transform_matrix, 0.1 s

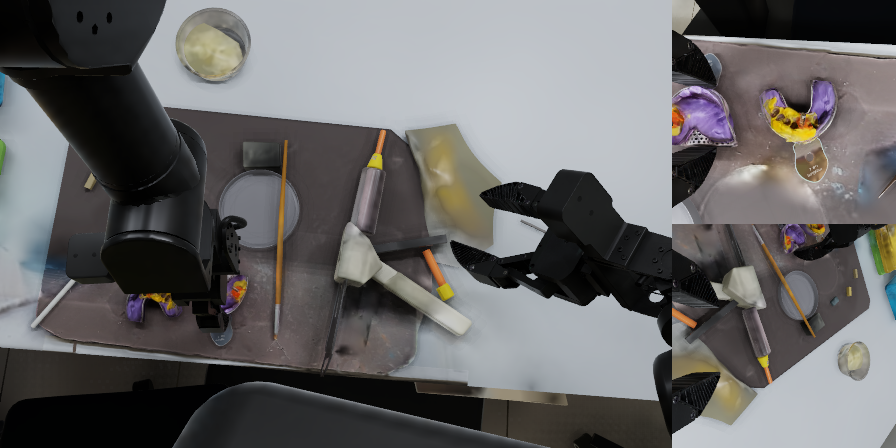R 304 -116 166, 28 61 -74, 90 -43 -1, 59. L 201 183 25, -14 -2 -99, 98 15 -14, 56. Camera 146 23 920, 18 2 -98, 12 -99 0
right matrix: 0.329 0.902 0.282 0.304 0.663 -0.432 0.612 -0.116 0.673 -0.014 -0.739 0.166; gripper: 0.059
left matrix: -0.148 0.980 -0.136 0.201 0.989 0.148 -0.016 0.183 0.005 -0.137 -0.991 0.025; gripper: 0.056

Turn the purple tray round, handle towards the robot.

right matrix: 0.328 0.902 0.282 0.303 0.663 -0.432 0.612 -0.116 0.673 -0.014 -0.739 0.166; gripper: 0.060
left matrix: -0.147 0.979 -0.138 0.199 0.989 0.146 -0.020 0.181 0.001 -0.139 -0.990 0.021; gripper: 0.043
